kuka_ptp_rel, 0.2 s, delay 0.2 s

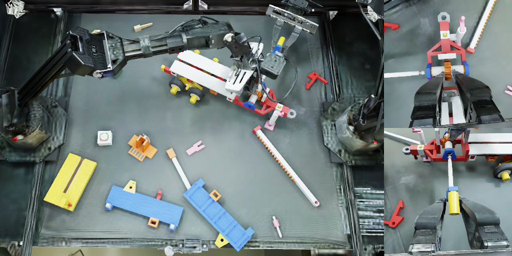R joints -71 28 12 39 97 -147, 232 -244 81, -77 39 -51, 44 90 1, 17. L joints 15 46 -44 -21 65 46, 92 -165 104, -23 -45 -86, -89 46 -1, 11. Camera -362 5 993, 35 0 -93, 1 -100 0

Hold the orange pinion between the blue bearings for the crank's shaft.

R: PTP_REL {A1 0.34, A2 -0.36, A3 0.63, A4 0.22, A5 -0.37, A6 0.02}
R: GRIP(0.0)
L: GRIP(0.0)
